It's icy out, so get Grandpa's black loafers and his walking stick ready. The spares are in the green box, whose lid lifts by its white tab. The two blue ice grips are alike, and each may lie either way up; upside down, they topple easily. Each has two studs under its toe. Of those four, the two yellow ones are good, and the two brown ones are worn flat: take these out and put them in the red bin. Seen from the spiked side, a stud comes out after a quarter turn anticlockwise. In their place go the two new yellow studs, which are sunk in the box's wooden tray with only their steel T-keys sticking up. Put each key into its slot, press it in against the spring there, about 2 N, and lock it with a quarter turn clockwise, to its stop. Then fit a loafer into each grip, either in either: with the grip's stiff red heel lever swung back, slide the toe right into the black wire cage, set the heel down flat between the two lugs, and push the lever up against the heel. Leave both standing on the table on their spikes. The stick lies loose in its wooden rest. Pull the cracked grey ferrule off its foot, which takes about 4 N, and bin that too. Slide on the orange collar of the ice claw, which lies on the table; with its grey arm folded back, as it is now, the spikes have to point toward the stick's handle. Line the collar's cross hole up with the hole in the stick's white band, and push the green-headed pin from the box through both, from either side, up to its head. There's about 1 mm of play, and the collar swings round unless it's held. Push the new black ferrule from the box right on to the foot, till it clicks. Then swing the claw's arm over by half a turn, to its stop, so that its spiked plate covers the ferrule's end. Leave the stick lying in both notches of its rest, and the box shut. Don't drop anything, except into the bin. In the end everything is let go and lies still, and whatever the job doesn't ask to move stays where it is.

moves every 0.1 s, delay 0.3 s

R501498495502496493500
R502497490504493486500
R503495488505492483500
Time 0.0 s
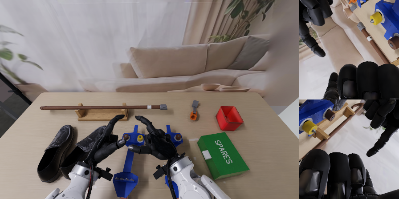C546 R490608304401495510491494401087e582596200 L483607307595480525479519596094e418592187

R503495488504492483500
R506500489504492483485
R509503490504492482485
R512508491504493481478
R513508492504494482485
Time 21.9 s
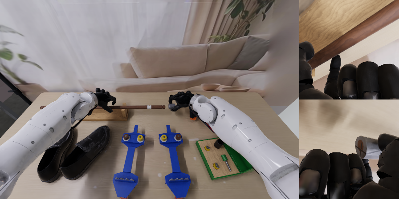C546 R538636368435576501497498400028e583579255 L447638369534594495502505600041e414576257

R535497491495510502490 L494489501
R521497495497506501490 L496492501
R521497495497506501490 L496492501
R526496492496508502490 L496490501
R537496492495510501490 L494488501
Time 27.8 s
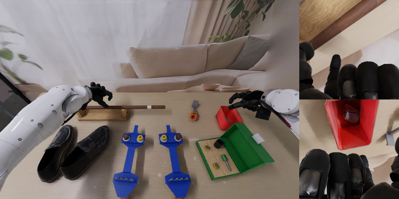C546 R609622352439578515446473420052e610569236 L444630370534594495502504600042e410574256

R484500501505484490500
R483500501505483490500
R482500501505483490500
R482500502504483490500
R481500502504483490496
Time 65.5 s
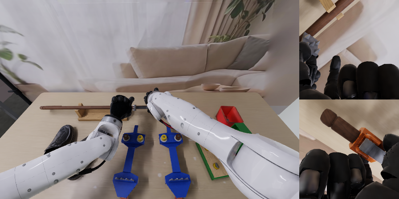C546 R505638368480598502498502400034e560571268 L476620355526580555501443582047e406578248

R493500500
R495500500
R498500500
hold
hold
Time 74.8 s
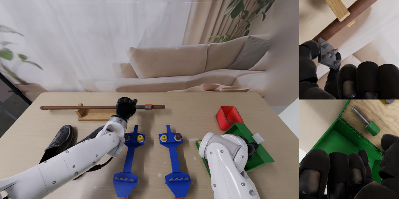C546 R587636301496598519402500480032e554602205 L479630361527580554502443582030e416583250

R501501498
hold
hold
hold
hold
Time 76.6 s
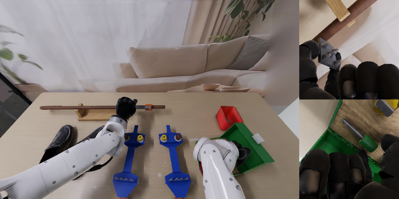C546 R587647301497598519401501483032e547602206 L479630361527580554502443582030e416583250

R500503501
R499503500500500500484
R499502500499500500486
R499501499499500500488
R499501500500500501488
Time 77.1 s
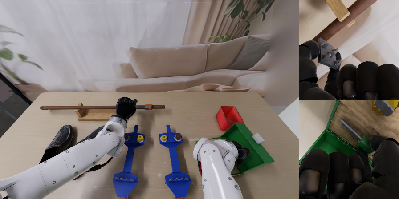C546 R587648302498598520401501484015e545602207 L479630361527580554502443582030e416583250

R499501500500499501488
hold
hold
hold
hold
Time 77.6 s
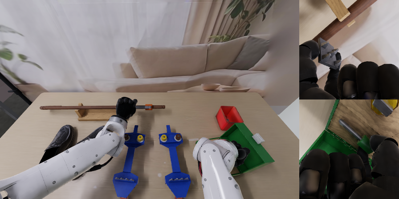C546 R587648302497598520401500484015e545602207 L479630361527580554502443582030e416583250

R500484499
R500468499
R494455510502499501490
R487453517503498503490
R480469525505496505490
R476487529505494506490
R474497528504493506490
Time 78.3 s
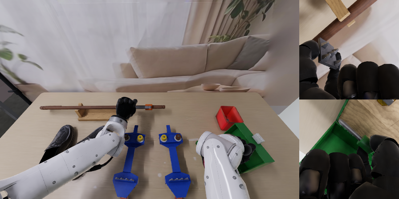C546 R586637302495598518401498483015e544601208 L479630361527580554502443582030e416583250

R474496528504494506490
R474496528504494506490
R474495529504494506490
R474494528504494506490e504498519
R473492528504494506490e505498519
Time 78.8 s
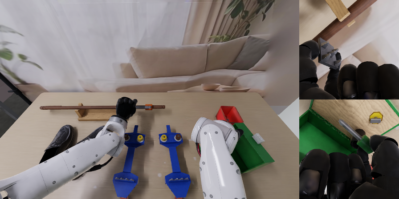C546 R573632316481595524405488472015e543601217 L479630361527580554502443582030e416583250

R475491527504495506490
R473490527504495506490
R473489526504495506490
R472489526504495506490e503495519
R472489526504495507490e505495519
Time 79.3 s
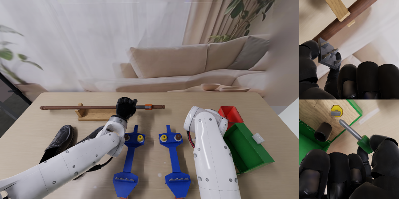C546 R559630329468591526410479462015e543599225 L479630361527580554502443582030e416583250

R474488525504495506490
R474488525504496506490
R472488525504496507490
R472487524504496507490e500492519
R474487524503497507490e502492519
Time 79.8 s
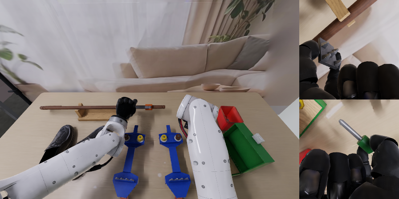C546 R545625341455585528417471453015e543597234 L479630361527580554502443582030e416583250

R475487524504497506490
R473487524504497506490
R472488523503497507490
R473488524503498508490e499489518
R473488524504498508490e500489518
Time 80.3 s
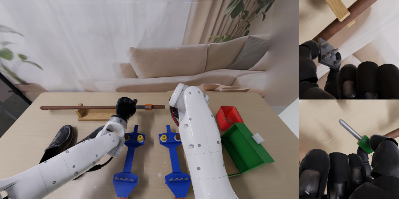C546 R533621351443577529424464446015e541593242 L479630361527580554502443582030e416583250

R475488524504498507490
R474488524503499508490
R474488525503500509490
R474488525503500509490
R476491527503502510490e497482520
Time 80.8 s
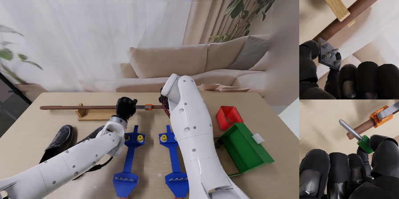C546 R519616363432566530432456441015e539587250 L479630361527580554502443582030e416583250

R478494530502503511490e498479522
R484497529502504509490
R487504527501506509490
R492512523500506508490
R496514519500506507490
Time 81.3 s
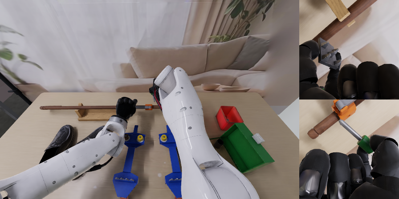C546 R507613376422551535439448441015e535578259 L479630361527580554502443582030e416583250

R497510515500505506490
R496506510500503504490e507487512
R498506503e506497504
R504507499501501499490
R501506497
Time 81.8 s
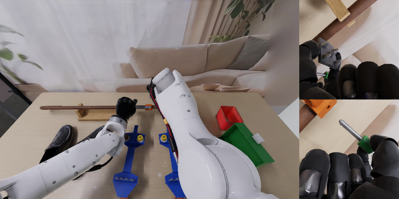C546 R503618386419539544442439446015e534569266 L479630361527580554502443582030e416583250

R500504498
R499503498
R499503498
R499502498
hold
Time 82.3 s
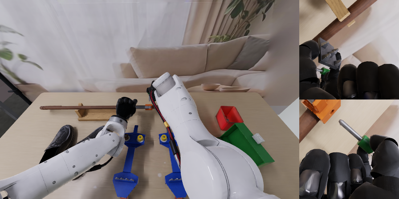C546 R504622385419539544441439447015e535570265 L479630361527580554502443582030e416583250

R499497501
R499496502
R499496502
R500497501
R500498501
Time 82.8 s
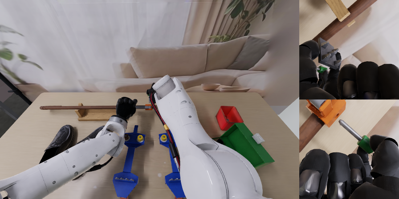C546 R504624384419539544441439447015e535572264 L479630361527580554502443582030e416583250

hold
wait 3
R499502499500501501490
R498505498
R499505498
R500503499
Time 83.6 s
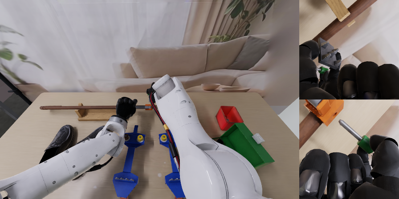C546 R503623384420539545441440446015e535572264 L479630361527580554502443582030e416583250

hold
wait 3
R501502498
R501503497
R500503497
R499502497
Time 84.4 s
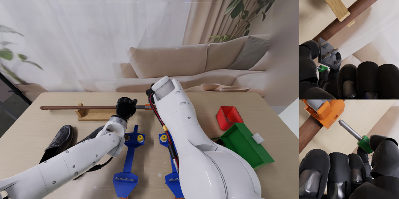C546 R503624384420538545441439447015e534572264 L479630361527580554502443582030e416583250

R499502497
R500503497
R500502498e505504499
R500501498e506503499
R500500500500500500490
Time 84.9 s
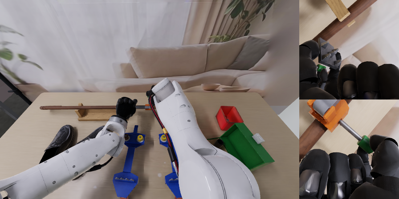C546 R503625382420538546441439447015e534574262 L479630361527580554502443582030e416583250

R500500500500500500490
hold
hold
R501499502499500500490
R503498505498501500490
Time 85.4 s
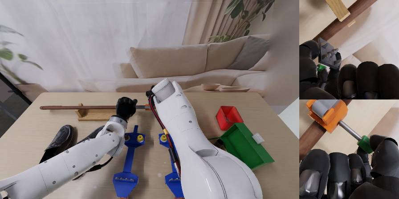C546 R503625382419537546442439447015e535574263 L479630361527580554502443582030e416583250

R504497506
R504499503
R502500501
hold
hold
hold
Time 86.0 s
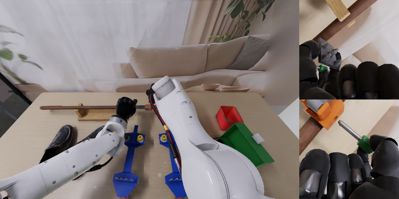C546 R503624384419538545441438448015e536572265 L479630361527580554502443582030e416583250

hold
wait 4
R500502498
R500503497
R499503496
R499502497
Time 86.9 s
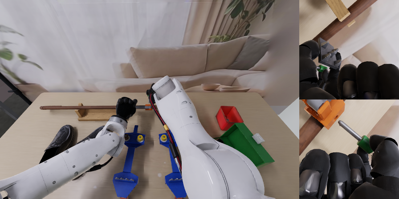C546 R503625384420538546441438448015e536572265 L479630361527580554502443582030e416583250

R498502497
R498502496
R497502497
R497502497e504501500
R497503498e504501501
